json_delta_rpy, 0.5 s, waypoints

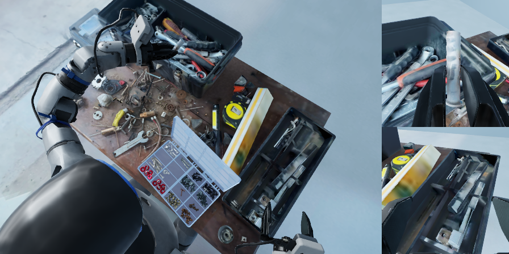R 228 -277 143, 89 36 -27, 36 -93 -4, 82. L 390 196 224, 79 -55 -27, -53 -84 13, 14. Camera 116 -68 680, 26 19 -95, 60 -80 0

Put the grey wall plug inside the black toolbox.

{"right": {"position": {"x": 0.0, "y": 0.0, "z": 0.1}}, "left": {"position": {"x": 24.8, "y": 3.5, "z": -8.0}, "rotation": {"roll": 9.9, "pitch": 18.2, "yaw": 17.0}, "grip": 0.00}}
